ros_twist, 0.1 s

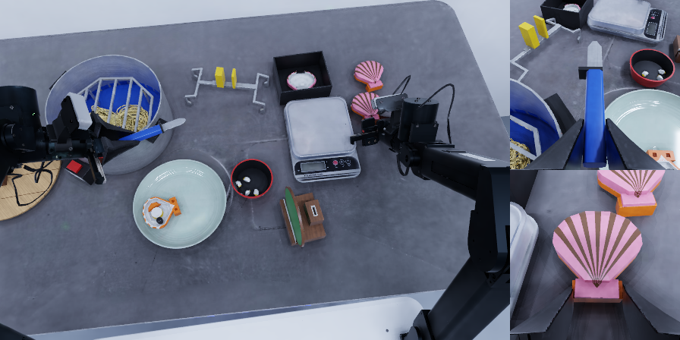R 482 -329 16, 73 9 -67, 13 -99 0, 37. L 411 192 162, 28 -79 -55, -94 -34 0, 15. Camera 60 -22 763, 40 -2 -92, -10 -100 -2

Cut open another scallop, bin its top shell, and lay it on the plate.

right_twist: {linear: {x: 0.003, y: 0.001, z: 0.017}, angular: {x: 0.00, y: -0.03, z: 0.00}}
right_gripper: {position: 0.000}
left_twist: {linear: {x: -0.011, y: -0.018, z: -0.003}, angular: {x: -0.02, y: -0.01, z: -0.07}}
left_gripper: {position: 0.000}
